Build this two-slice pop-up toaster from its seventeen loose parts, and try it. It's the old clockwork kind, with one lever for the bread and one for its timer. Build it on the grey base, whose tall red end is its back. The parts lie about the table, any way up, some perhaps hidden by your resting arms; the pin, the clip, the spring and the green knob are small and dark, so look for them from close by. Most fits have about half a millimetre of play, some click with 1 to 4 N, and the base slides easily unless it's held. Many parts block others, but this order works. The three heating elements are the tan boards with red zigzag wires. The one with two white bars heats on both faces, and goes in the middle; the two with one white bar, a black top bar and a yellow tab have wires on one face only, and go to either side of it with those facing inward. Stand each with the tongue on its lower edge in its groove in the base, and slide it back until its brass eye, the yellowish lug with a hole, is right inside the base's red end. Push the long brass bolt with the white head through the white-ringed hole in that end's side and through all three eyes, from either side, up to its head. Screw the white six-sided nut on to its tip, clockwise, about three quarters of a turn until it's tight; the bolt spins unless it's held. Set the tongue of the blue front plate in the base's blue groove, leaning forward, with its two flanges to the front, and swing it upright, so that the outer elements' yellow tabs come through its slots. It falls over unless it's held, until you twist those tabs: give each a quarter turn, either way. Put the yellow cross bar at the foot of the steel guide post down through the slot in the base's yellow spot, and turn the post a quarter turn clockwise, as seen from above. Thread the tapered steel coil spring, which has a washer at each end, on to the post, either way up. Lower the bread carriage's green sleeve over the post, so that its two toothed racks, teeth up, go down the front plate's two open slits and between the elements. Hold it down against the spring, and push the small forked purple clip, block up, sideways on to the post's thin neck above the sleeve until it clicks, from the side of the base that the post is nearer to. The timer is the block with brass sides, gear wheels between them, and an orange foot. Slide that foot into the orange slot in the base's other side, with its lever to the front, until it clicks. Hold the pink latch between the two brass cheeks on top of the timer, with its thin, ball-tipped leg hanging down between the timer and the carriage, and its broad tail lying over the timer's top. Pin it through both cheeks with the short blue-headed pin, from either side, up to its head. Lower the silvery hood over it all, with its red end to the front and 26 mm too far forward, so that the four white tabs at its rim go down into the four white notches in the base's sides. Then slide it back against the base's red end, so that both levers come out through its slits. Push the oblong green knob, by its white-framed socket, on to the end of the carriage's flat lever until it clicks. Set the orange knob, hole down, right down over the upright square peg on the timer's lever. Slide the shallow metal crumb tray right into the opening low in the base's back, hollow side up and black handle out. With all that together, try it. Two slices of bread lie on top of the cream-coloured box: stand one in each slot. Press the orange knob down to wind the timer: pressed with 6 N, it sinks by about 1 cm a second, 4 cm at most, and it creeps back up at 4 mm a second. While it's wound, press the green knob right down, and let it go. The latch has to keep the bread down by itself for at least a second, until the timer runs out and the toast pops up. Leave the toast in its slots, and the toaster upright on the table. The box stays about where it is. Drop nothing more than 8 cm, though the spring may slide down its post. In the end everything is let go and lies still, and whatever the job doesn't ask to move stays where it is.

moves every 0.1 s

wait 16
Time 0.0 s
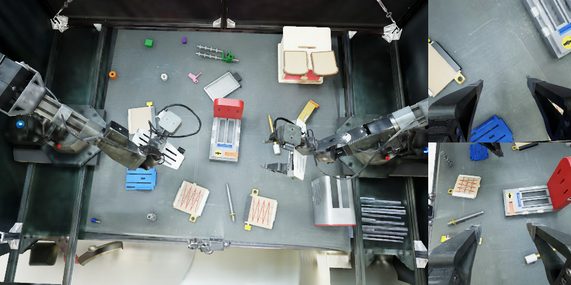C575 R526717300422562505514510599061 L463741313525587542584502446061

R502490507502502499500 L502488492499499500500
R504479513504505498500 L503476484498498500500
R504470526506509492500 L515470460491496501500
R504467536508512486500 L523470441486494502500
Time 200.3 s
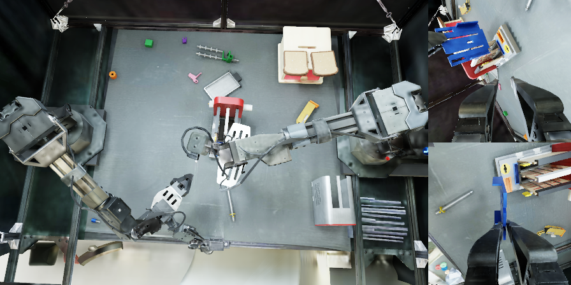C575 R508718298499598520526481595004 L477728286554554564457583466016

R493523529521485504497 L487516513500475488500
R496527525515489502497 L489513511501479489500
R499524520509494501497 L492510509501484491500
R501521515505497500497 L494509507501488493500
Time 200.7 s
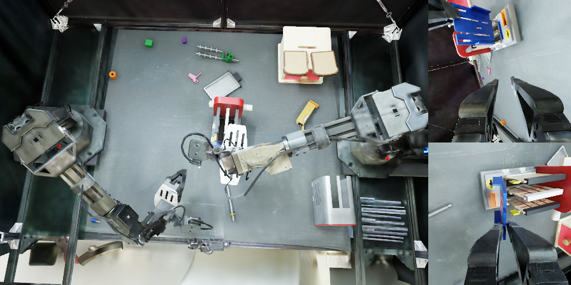C575 R506726305493594534515467593004 L474731289544549575478587456016

R502513510503499499497 L496506504501493496500
R502506508 L498505502502496499500
R502503508 L500504501
R501502508 L501504501
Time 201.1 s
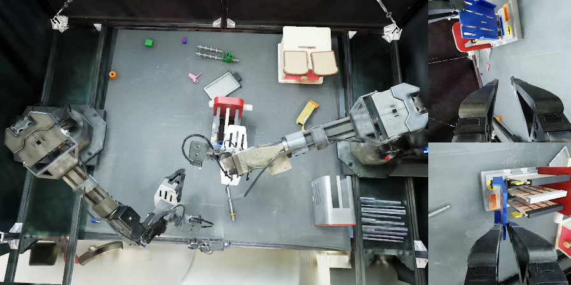C575 R506728305493594534514467593004 L473731290542548577481588455016

R501502508 L501504502
R501502508 L501504502
R501502508 L501504501
R501502508 L501504501
R502502507 L501504501
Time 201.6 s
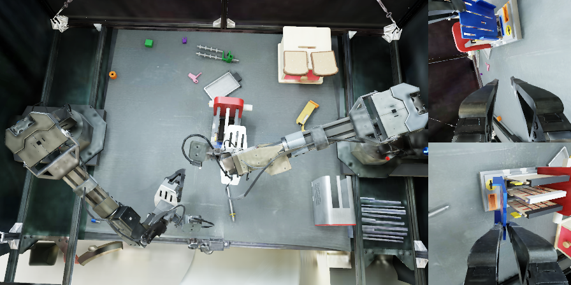C575 R506728305493593535514466593004 L473732290542548577481588456016

R501502507 L501503502
R501501507 L500503502
R501501506 L500503502
R501501507 L500502502
R501501506 L500502502
R501501506 L500502502
R501501506 L500502502
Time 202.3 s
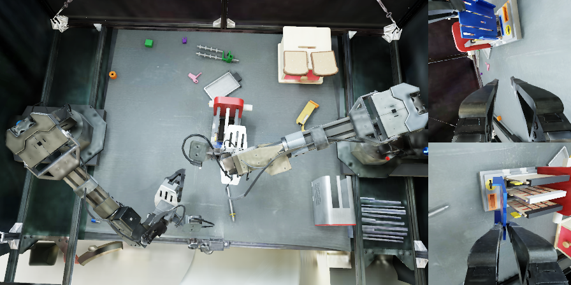C575 R506728305493593535514466593004 L473732290542548577481588456016

R501501506 L501502501
R501501506
R501501506
R501501505
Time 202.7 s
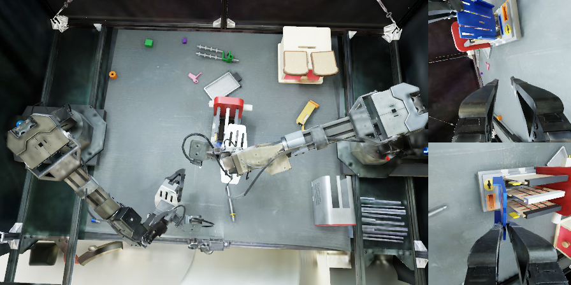C575 R506728306493593536514466593004 L473733290541547578481588456016

R501501503
R501501502
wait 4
R499502501499499501497
R498504502498499501497
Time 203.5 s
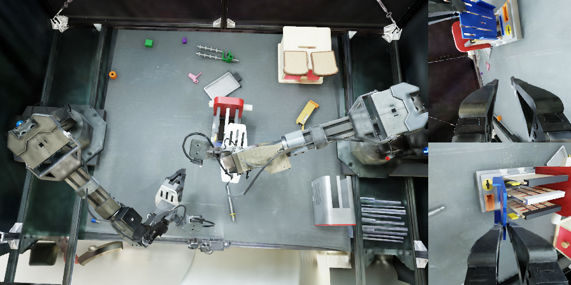C575 R507729307493593536514465593004 L473732290541547578482588456016

R499505503
R500504503
R500502500
hold
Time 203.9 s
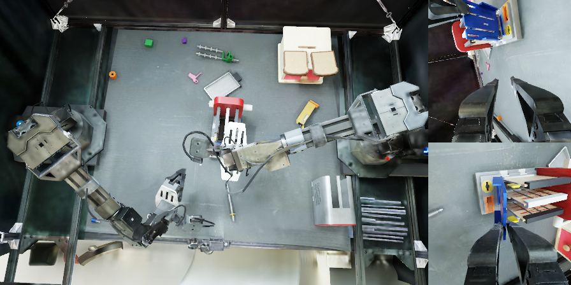C575 R506731308493593535514466593004 L473732290541547578482588456016

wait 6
R500501500
R500502501
R500503502
R500503503
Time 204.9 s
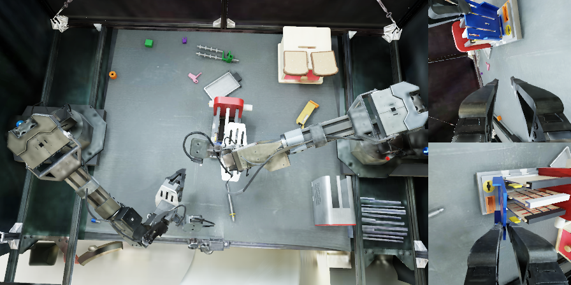C575 R506731308493594534514467593004 L473732290541547578482588456016

R500502502
R500501502
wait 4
R499501502
R499502503
R500503502
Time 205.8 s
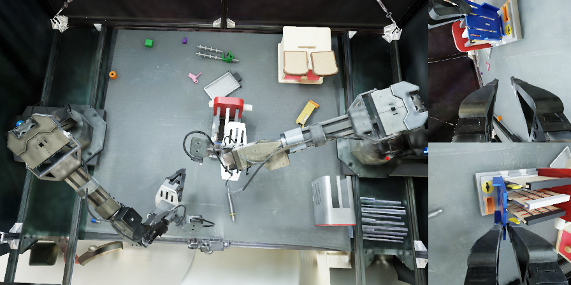C575 R506732309492594534514467593004 L473732290541547578482588456016

R500504502
R500504501
R501505501
R501501500
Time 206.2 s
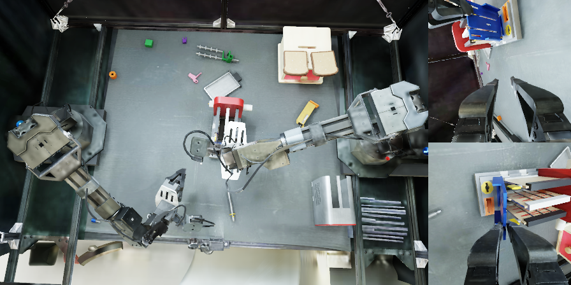C575 R506733309492594534514467593004 L473732290541547578482588456016

R502498500500500501497
R503497500
R503497500
R499496499500500500497
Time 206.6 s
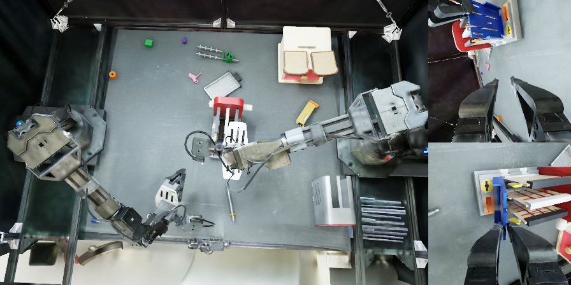C575 R507733309493594534513467593004 L473732290541547578482588456016

R496497498500500498497
R495498498499500496497
R494501499499500496497
R494500499499500497497
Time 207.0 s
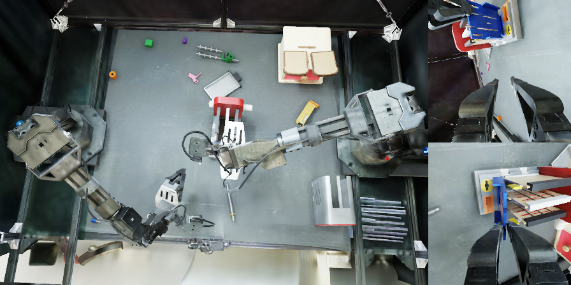C575 R507733309496594534512467594004 L473732290541547578482588456016

R494501499499501497497
R495500499
R495499499500500498497
R495499499500500497497
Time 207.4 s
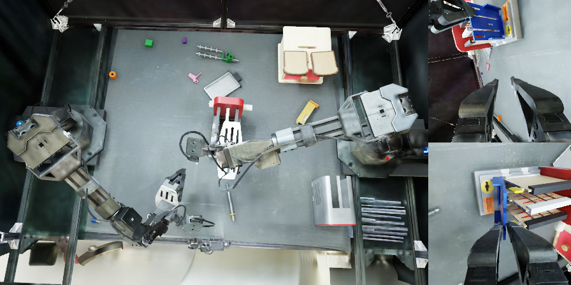C575 R506734309500594534511466594004 L473732290541547578482588456016

R495499499
R496499499
R496498499
R498500499499500499497
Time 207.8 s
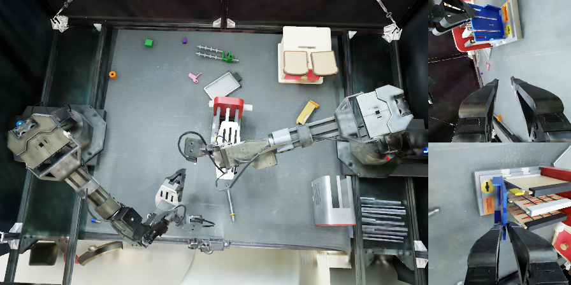C575 R505734309502594534510466594004 L473732290541547578482588456016

R501502499
hold
hold
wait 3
R500500501498500500497
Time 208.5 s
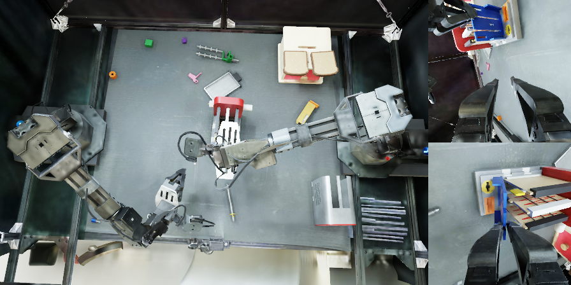C575 R505734309502594533510467594004 L473732290541547578482588456016

R500499503496500500497
R499498505494500500497
R500499505493500501497
R500498505493500501497
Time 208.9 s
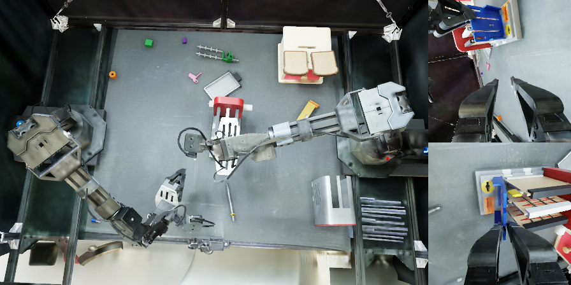C575 R505734311502596527510473596004 L473732290541547578482588456016

R500499505494501501497
R500500504496501500497
hold
hold
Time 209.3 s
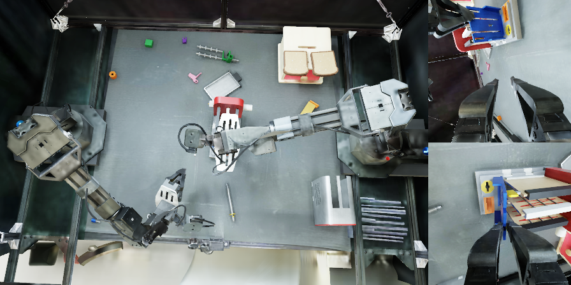C575 R505734311502597523510477597004 L473732290541547578482588456016

hold
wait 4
R500500502498500500497
R500499503496500501497
R501500503494500501497
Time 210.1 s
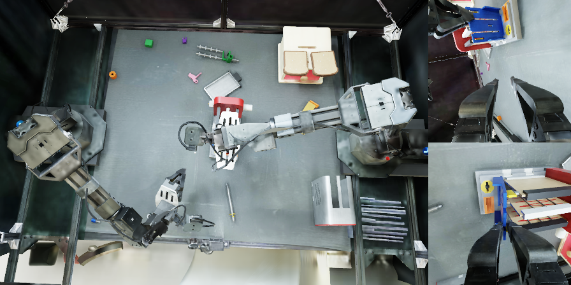C575 R505734312501598520510480597004 L473732290541547578482588456016

R501499504494500501497
R501499504494500501497
R500500503494500501497
R500500502496500500497
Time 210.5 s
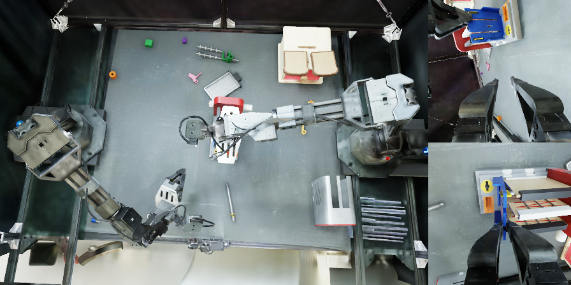C575 R506733314500599513510487599004 L473732290541547578482588456016

hold
hold
hold
hold
R500500502498500500497
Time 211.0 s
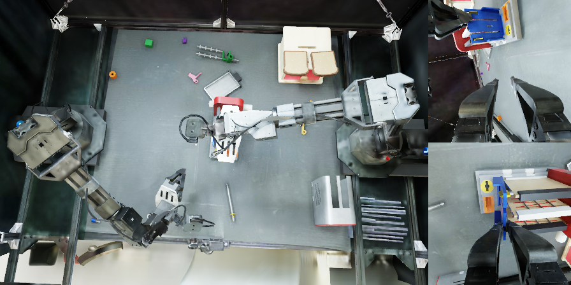C575 R506733314500599511511489599004 L473732290541547578482588456016

R500500503495499500497
R500500504493499501497
R501500505493500501497
R501501505493500501497
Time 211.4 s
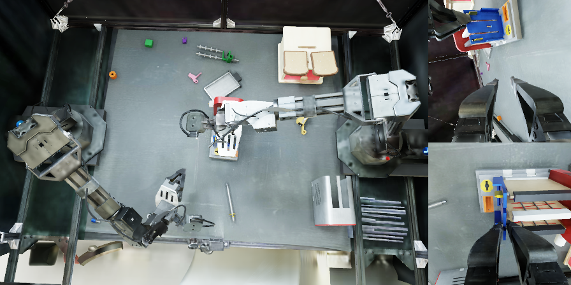C575 R506733316499600503510497599004 L473732290541547578482588456016

R500501504493500501497
R501501502496500500497
hold
hold
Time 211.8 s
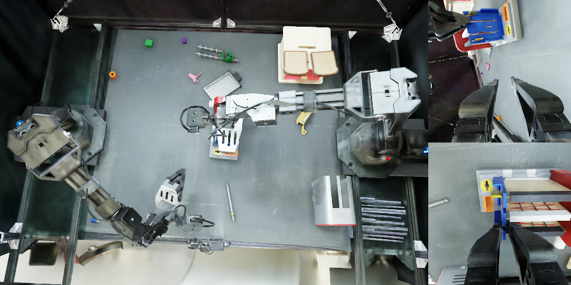C575 R506733316499600498510502599004 L473732290541547578482588456016

hold
L511495499499496491500
L522490498498491483500
L537484500497484471500
L545482503497479464500
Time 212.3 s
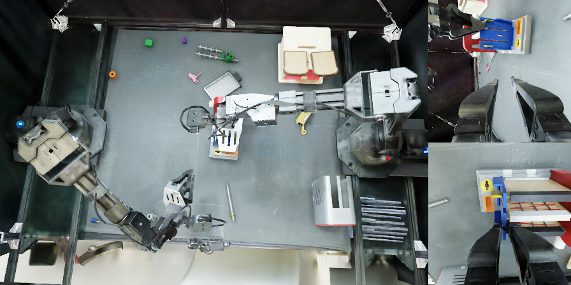C575 R506733316499600498510502599004 L481729289541540582510588453016

L548483507498476458500
L547484509498476456500
L543489513499477455500
L539492516500478454500
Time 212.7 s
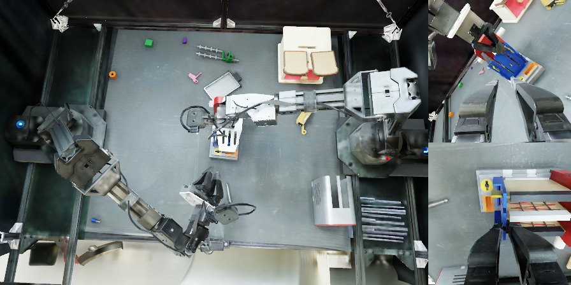C575 R506733316499600498510502599004 L496725291534525591560569459016

L533496519502479454500
L528499521503480455500
L520504521504483460500
L515509520504485464500
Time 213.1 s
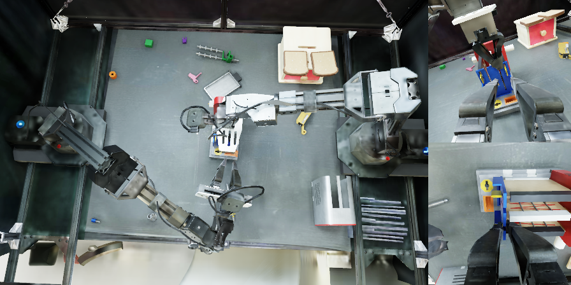C575 R506733316499600498510502599004 L506726298519508598595524479016

L509515519504490475500
L506520518504493484500
L504515518503497493500
L502509519501499498500
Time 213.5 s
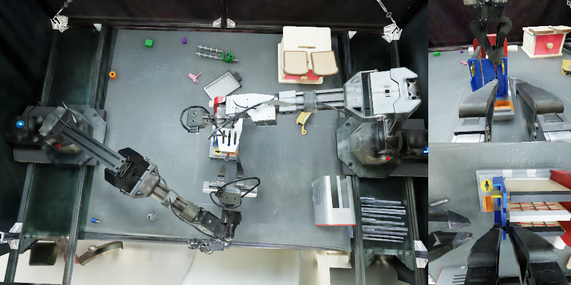C575 R506733316499600498510502599004 L508734305511500599599501489016

L501502514
L501497508
L501493502
L501492500
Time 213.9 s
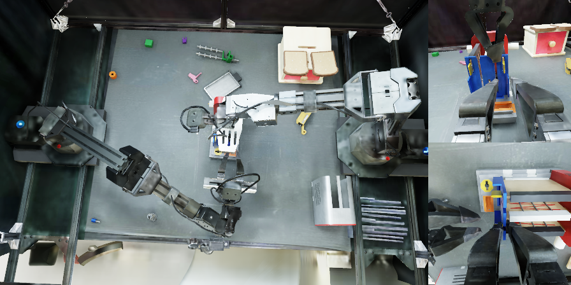C575 R506733316499600498510502599004 L509736307511500599599502489016

L501491501
L501491501
L501491500
L501491501
L501491501
L501492501
L501491501
L501492501
L501492501
L500492502
L501493504500500501500
L501493506
L501492507
L501491507
